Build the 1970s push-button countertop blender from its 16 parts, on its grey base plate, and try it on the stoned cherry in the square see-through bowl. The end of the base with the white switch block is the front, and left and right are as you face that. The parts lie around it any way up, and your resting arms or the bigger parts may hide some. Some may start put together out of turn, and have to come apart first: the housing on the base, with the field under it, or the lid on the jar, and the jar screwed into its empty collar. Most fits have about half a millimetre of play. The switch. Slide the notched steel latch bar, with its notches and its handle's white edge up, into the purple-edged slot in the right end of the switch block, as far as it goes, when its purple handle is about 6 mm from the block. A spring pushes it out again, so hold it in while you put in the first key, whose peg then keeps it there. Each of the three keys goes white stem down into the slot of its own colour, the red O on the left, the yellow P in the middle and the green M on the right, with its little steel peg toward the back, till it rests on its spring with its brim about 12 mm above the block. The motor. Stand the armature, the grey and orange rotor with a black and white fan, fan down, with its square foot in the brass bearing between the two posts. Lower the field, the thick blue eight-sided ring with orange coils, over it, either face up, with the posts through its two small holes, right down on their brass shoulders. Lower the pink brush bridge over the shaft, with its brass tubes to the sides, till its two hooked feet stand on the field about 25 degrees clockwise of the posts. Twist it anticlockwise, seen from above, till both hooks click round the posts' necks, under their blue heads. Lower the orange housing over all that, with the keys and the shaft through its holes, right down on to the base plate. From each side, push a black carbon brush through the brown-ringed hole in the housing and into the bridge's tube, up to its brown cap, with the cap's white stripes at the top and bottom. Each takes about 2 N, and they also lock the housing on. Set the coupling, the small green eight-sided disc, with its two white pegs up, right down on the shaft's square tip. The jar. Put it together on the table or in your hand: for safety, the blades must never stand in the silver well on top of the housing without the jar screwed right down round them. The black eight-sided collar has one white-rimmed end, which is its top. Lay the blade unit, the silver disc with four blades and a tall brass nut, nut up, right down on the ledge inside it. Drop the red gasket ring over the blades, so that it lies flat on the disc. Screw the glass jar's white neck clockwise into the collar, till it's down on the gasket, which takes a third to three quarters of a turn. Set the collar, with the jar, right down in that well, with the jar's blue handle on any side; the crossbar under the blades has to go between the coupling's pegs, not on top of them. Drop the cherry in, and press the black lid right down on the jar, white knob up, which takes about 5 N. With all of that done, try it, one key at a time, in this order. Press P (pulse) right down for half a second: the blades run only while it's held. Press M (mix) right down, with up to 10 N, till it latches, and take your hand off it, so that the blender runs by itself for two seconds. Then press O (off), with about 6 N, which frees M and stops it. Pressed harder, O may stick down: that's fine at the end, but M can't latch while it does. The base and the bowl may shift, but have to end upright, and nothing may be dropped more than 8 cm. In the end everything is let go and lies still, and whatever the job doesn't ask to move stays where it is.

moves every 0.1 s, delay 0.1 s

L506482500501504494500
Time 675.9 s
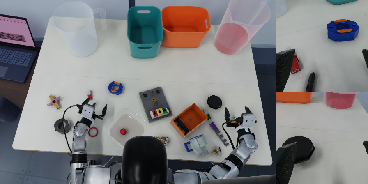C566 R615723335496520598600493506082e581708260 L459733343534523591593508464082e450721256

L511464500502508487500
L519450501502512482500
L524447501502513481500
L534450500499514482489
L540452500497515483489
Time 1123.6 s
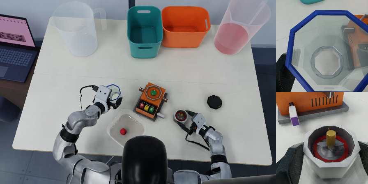C566 R555739328430534563567499575064e581708255 L484707341547551572586494449069e438700281

R501496499 L529495491504509499490
R501489499 L532494491505510500490
R500482498 L539493488506512500490
R500482499 L528495491505509500490
R495481499504500502490 L528496491504509500490
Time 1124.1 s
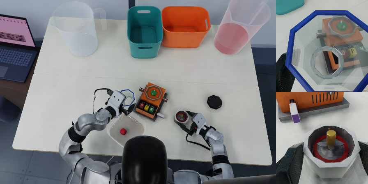C566 R556739327432539562567500574064e582707254 L497706335558548566577497436069e441702285

R492480500508500502490 L531496489505510500490
R490480498510499500490 L538495486506512501490
R492482500509499501490 L526497491504508501490
R490484497509498500490 L526498490504508502490
R489488494509498499490 L529500488504509503490
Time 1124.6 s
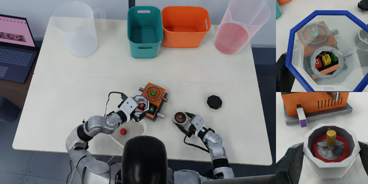C566 R554737325433537564568496574064e583705250 L510705329567545559565502424069e447703289

R485489490509497498490 L538499483505512503490
R489488495508498499490 L526499489503508502490
R487487494507498501490 L525500487503508503490
R487488492506498502490 L528500485503509505490
R484489488505498503490 L537500480502512505490
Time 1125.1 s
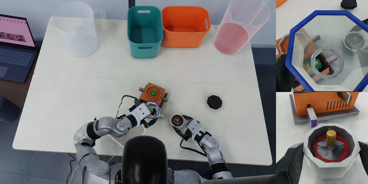C566 R550737321433537565567491574064e583705246 L522705322574545551553509416069e454703294

R487488493505498502490 L524502487500508504490
R486486492505498503490 L521504487499507505490
R486485492505497503490 L522502487499508506490
R487486491504497503490 L523501486499508505490
R487483494506497502490 L517506490498506505490
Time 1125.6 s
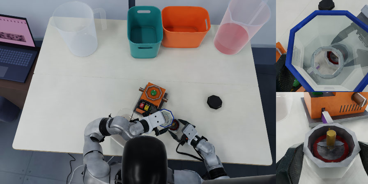C566 R545735316432535564566491575064e582704242 L534705314578549539537514408069e464701299

R487482495506498502490 L514508493498505504490
R488483496506498501490 L513507494498504504490
R490484497506498501490 L508507499
R492486498506498501490 L504507503
R493486499505498501490 L502507505
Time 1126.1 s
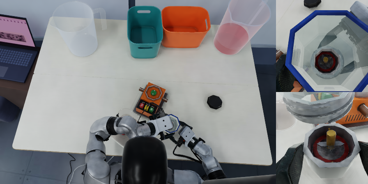C566 R541732314431532565565487575064e582703240 L539709310577555532529514405069e469700301

R493486500505498501490 L502507505
R493486500505498501490 L502507504
R493488499505498501490 L503507504e496501499
R494489499504498501490 L503504503e496499500
R495491499503498501490 L503500502
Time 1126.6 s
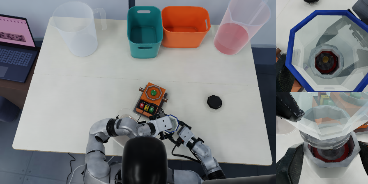C566 R539729314431530566564484575064e582703240 L539713311576556532530514405069e468702300

R496492499503498501490 L503496502
R497492500503498501490 L502496502
R497492500503498502490 L502496503
R497492500503499502490 L502496503
R497493500502499502490 L501496502
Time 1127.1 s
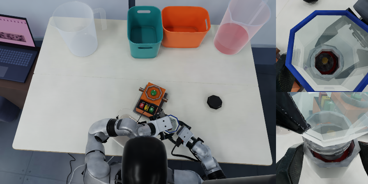C566 R539729314430530565563483575064e583703240 L540713311577555532530514405069e468701300

R498495500 L500498502
R499497500
hold
hold
hold
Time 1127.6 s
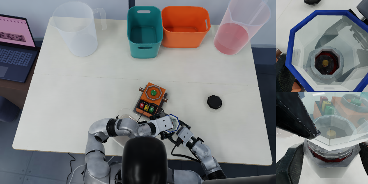C566 R538727314430528565563482576064e583703240 L540713311577555533530514406069e468701300

hold
hold
hold
L500502500501499499490
L499503501502499499490
L499505501
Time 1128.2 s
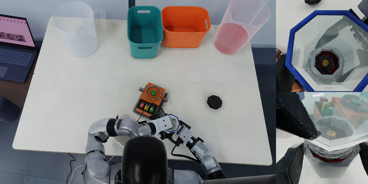C566 R538727314430528565563482576064e583702240 L540713312577554534532514406069e467701300

L500506500
L501506499
L500505500
L500505499
L501505497
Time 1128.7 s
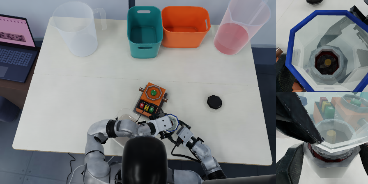C566 R538727314430528565563482576064e583702240 L540714312577553535531515406069e467702299

L501505498
L500505500
L501505499
L501506498
L500507498
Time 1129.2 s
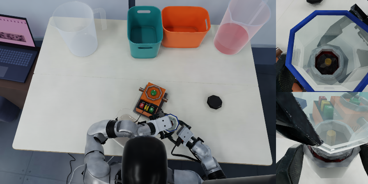C566 R538728314430529566564483575064e583702240 L540715312577553535531515406069e466703299

L500507500
R499498500 L500506499
R498498499 L499505499
R498498499 L499505499
R498498499 L499505499
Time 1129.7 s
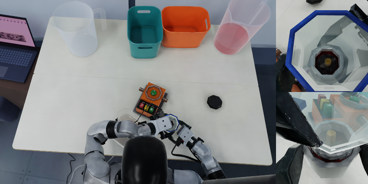C566 R539728314431529566564483575064e583702240 L540716312578552535531516406069e466703298

R498498499 L499505499
R498498500 L499505499
R498498500 L499504499
R498497500 L499504499
R499497500 L499502500
R499497500 L499502500
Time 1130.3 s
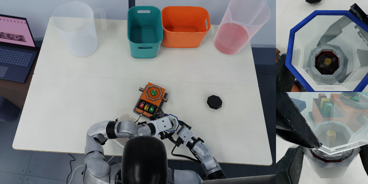C566 R539728314431530566564483575064e583702240 L541716312578553534531515406069e466703298

R499498500 L499502500
R499498500 L499502500
R499498500 L499502500
R499498500 L499502500
R499498500 L499502500
R499498500 L499502500
L499502500
L499502500
L499502500
L499502500
L499500500
L500497500499501501490
L499498499
R502503501 L501497498
R502504501 L501498498
R502504501
R502504500 L500500500
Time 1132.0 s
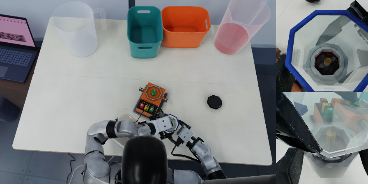C566 R538727314429527565563482576064e583702240 L540716312577554534531516406069e466703298

R502504500 L500501500
R502503500 L501501500
R502503501 L501502501
R502502500 L501503501
R501502500 L501504501
L501503500
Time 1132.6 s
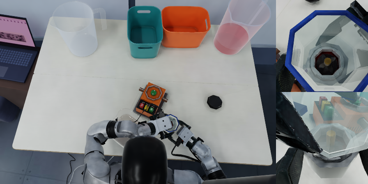C566 R538728314430529565563483575064e583702240 L540717312578554533530515406069e466703298

hold
hold
hold
R500499500500495499490 L500501500500507502490
R500499500500490498490 L500501499501515503490
R500499500500486497490 L500500498502520504490
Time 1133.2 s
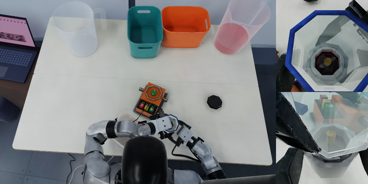C566 R538728314428530563561482577064e583702241 L540717312579554530526515405069e465702299

R501499500499486498490 L501500498502521504490
R501500500498487498490 L501500498502521504490
R502499500498487498490 L501500498502521503490
R502499501498487498490 L501499498502521503490
R502499501499487498490 L502499498502522503490
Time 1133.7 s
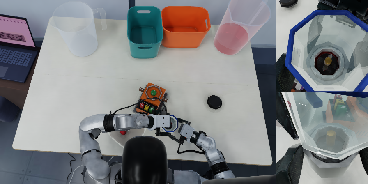C566 R538728314418534546541481589064e585702247 L540718311581559506494518402069e461693302

R502498501499488499490 L501499499502522503490
R502498501499488498490 L501498499502522503490
R502497502499487498490 L501498500502521503490
R503498503499488498490 L501498501503521503490
R503499502498488499490 L501499501503521503490
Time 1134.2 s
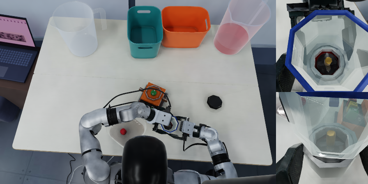C566 R538728313411539524518481596064e584702256 L540718311574564478458518411069e464688304

R502498502498488499490 L501498500503521503490
R502498503498488498490 L501498501502521503490
R502498503499489498490 L500498502503521503490
R502498504500494499490 L500498503502513502490
R502498504 L501498503502505500490
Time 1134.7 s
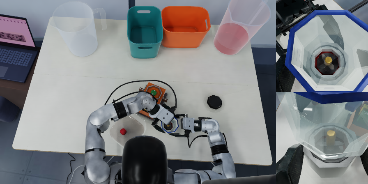C566 R538728313409541507500483599064e583703263 L540718310561568459433516427069e470686305

R502498504500500500519 L502497502
R502497504500501500519 L502497503
R503500505498503500514 L503495502
R504502505497504500500 L504491500501501497490
R504502505497504499500 L504492500501501497490
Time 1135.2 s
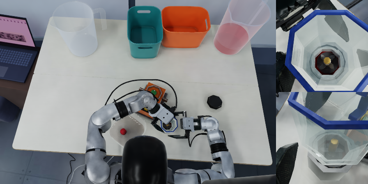C566 R537727313409541504496480598081e583704264 L539720311559570459432515428069e472686305

R503501503498503500500 L504492500
R502500502 L503494500
R501499501500506501500 L502496501499492498490
R501500500500510502500 L501498501499485497490
R499499499501512503500 L500500499498480496490
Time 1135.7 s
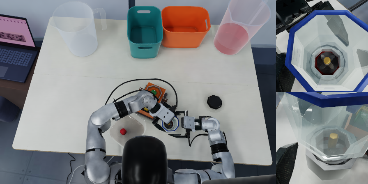C566 R538728313409540511504483598081e583703262 L540718312565568464438519423069e470686305

R498497500502513503500 L500502498498479496490
R498497500502513503500e506492483 L501501498498479496490
R498497500502513503500 L501500499498479496490e488514494
R498497501502513504500 L500500499498479496490e490516494
R497497499502513504500 L499499501499479496490
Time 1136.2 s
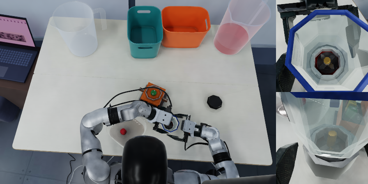C566 R538728313412537531526482595081e585701254 L541719311577562485468518407069e463690303

R498496501502513503500 L499498502500479497490
R498497500502513503500 L499499501500479497490
R498497500502513503500 L499500501500479496490
R498498499502513503500 L500499499499480496490
R497499499502513503500 L500498501500479496490
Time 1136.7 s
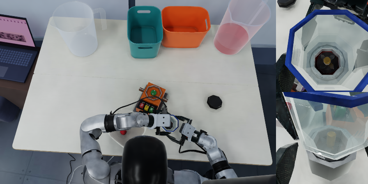C566 R538727314419532550547482587081e585700247 L541718312581558511501517401069e462697301

R498500499502513502500 L499498501500479496490
R498500499501508500500 L498499500500487497490
R498501498501503499500 L498499500501494499490
R498502498 Le503505497
R499503497
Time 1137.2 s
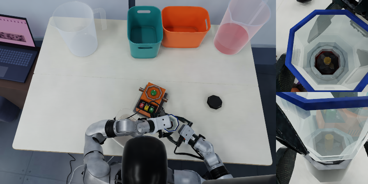C566 R538726315425528560558483580081e585700243 L540718313579555525519516403069e465703298

R498503497 L501501498
R498503497
R498502497
R499502498 L501501498
R500502499 L501501498
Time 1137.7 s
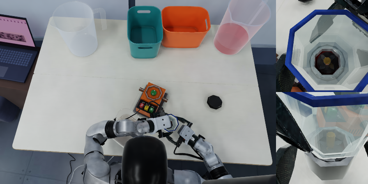C566 R538727314425529560557482580081e585700243 L540718313579555526520517403069e465704298

R500501499
hold
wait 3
R500503501498499496500
R500506502496499493500
R499507503495499492500
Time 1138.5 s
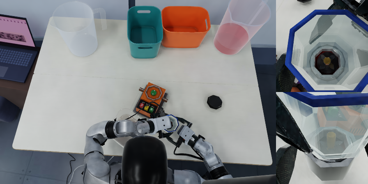C566 R538728314426531559556482581081e585700243 L540718312579555526520517403069e465704298

R499504502497499495500
R499502501
R500500500499500500466
R499499500499500500466
R499499500500500500479
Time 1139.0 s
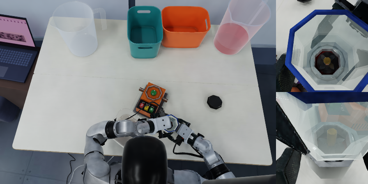C566 R538729314427538557554482582066e586699245 L540718312580555526519517403069e465704298

R500499501500500500485
R500499501500500500485
R500499500500500500485
R500499500499495499490 L499500500500508500490
R500499500498490499490 L499500500501516500490
R500500500497486498490 L499501500501522501490
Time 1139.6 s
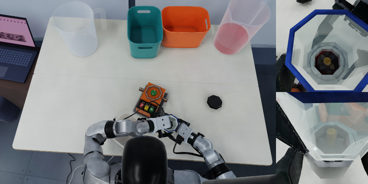C566 R538729315426539554551481584064e586698246 L540718313581555522515517403069e464703298

R501501499497487499490 L501501499501523501490
R501501498497486499490 L500501499501523501490
R500501499497486500490 L500500499501523501490
R500500500497486499490 L500499501501523500490
R500500499497487499490 L500498501501523500490
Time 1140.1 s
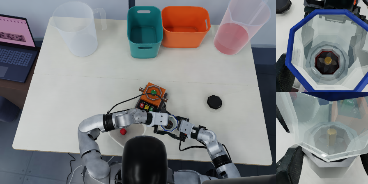C566 R538730314417544535530482594064e586699253 L540718312583556494481518403069e460695301

R500500498497486500490 L499498501502522501490
R500499499498486500490 L499498501503522502490
R500500500498486499490 L499498501503522502490
R500501500498486498490 L499499501503522503490
R500501500499491499490 L500499501502514502490
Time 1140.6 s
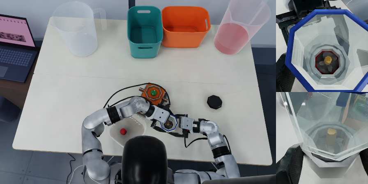C566 R538729314413547515510486598064e585700261 L540718312574559468449519416069e464692303

R500500498499495500490 L500499500502507500490
R498500494499495500490 L500498496501505500490
R498500494499496500490 L499498496501504500490
R498500494499496500490 L499498497501504500490
R498500494499496500490 L499498496501504500490
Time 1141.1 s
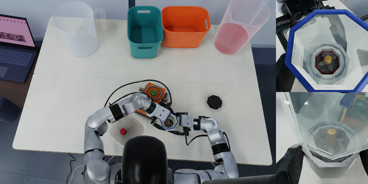C566 R539729316413547514508486599064e585701263 L540719313572559465445519419069e467691304

R498500495499496500490 L499498497501503500490
R498500495500496500490 L500498497
R498500497 L500498498
R499499497 L501498498
R499499498 L501498499
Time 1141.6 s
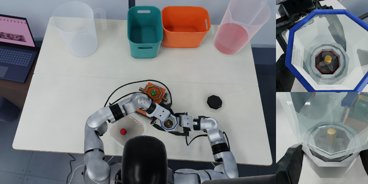C566 R538729315412547511505487599064e584701263 L540719312571560463443519421069e467691304

L501498500
L501498500
L501498501
L501498501
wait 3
L501499501500499500514
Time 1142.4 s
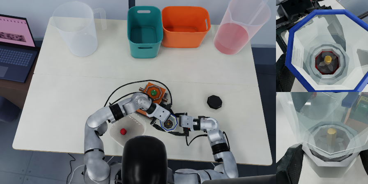C566 R538729315412547511505486599064e584701263 L540719312571560463442520421069e467691304

L501499501500499500513
R501501505500504500490 L500501506499496500509
R502500510501507500490 L498505509498494501500
R502500508500505500490 L498504507498495501500
R502499505500503500490 L498503503498497501500
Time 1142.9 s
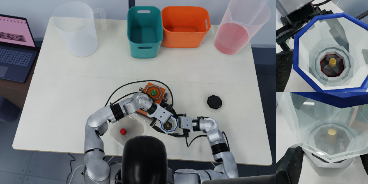C566 R537730313412547508502487599064e584701263 L540717311570560462440521423081e468690304

R502499504 L498503501
R501499503 L498502500
R501499503 L499502499
R501499502 L491495502
R501499502 L484489506
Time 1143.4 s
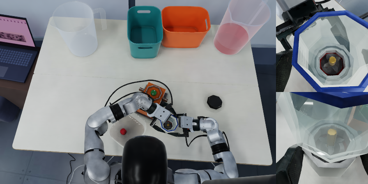C566 R538730313412547508503487599064e584701263 L539718312571560463442520421081e466690304

L479479508499499499500
L478471508498497498500
L486478504498498498500
L495483500496493498500
L500484498493487498500
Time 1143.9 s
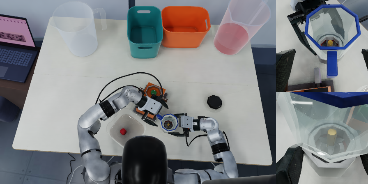C566 R538730314412547509503487599064e584701263 L531710317574558466447518417081e460687303

L499485498492482499493
L499490498491480501493
L497496497492480504491
L494501497493480506494
L488507496494481509492
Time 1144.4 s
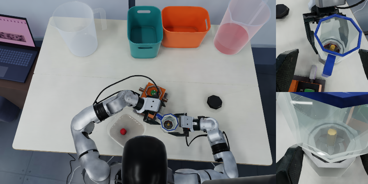C566 R538730314412547509503487599064e584701263 L530706318580557482473508404072e455685302

L485511495494482511495
L480516494495483514493
L476520493496484516495
R498488508500502501490 L471523491497486518492
R496477517500504502490 L468525490497487518494
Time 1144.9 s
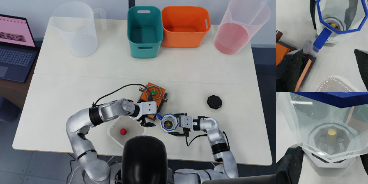C566 R538729314413548509503487599064e584700264 L522712316571571500500499400062e451683300

R493469524499505504490 L468524490497489517493e495504497
R491469527497506505490 L470522491497491516495
R492474525496506505490 L474518492498493514500
R491480525495507505490 L472518493498494515500
R489482527495508506490 L470519492497494515500e492489496
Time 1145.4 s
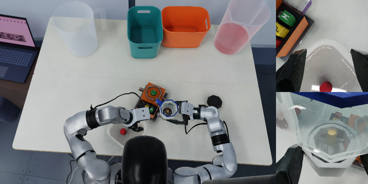C566 R535715327411543516512488599064e583698273 L508721313549587507517499401054e449684299

R489482528496509505490 L471519492497495514500e492486495
R487486530495510505490 L471521490496496514500
R484489532494510505490 L472522489495496515500
R483491532494510505490 L470520492495496515500
R483498531495510503490 L474519493495497513500
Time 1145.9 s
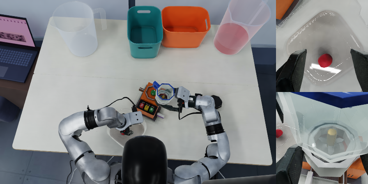C566 R529709339411537526525494597064e578697281 L497728311531595507523500403054e446681297

R484503528496509502490 L478516497496497510500e497490498
R485506525497508501490 L482515497497498508500e498488498
R489505521498507499490 L486513498498498506500
R493504514500504498490 L491511497497499504500
R497507508501502497490 L495506499
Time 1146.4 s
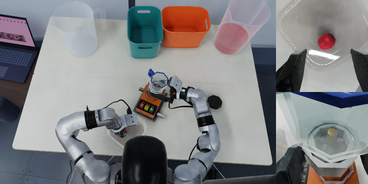C566 R523709350412534534537503593064e572697288 L489734309519598504526499404054e445678296

R498510504502501497490 L497503500
R498510502502500498490 L498503500e501491500
R498510501 L498503500e501490500
R498509502502499498490 L498503499
R497509501502499498490 L499503497
